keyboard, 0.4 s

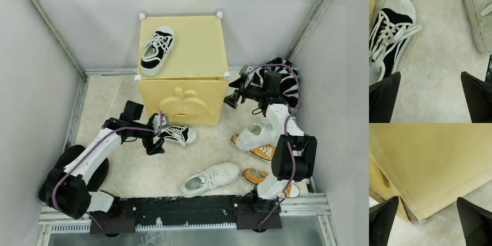R 187 770 565, -86 22 46, 48 2 88, 86. L -100 837 358, 76 65 9, 24 -14 -96, 85. Camera 996, 0 88 47, 100 0 0

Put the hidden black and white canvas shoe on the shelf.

L> a32 f10 w32 i3 l7
